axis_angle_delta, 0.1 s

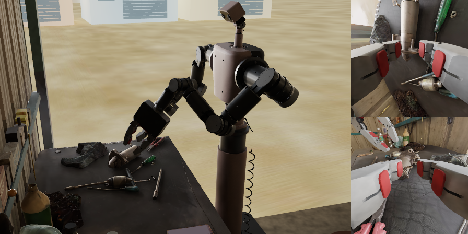R 512 -144 77, 55 81 -20, 82 -57 -9, 43. L 544 46 112, 41 -40 -82, -59 56 -58, 50. Base. Camera 748 1661 856, -24 -91 -34, -97 25 0

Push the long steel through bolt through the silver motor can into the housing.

right position: 0.0 0.0 0.0; gripper: 4.0
left position: 0.0 0.0 0.0; rotation: 0.76 0.48 0.45 0.1
base: 0.0 0.0 0.0
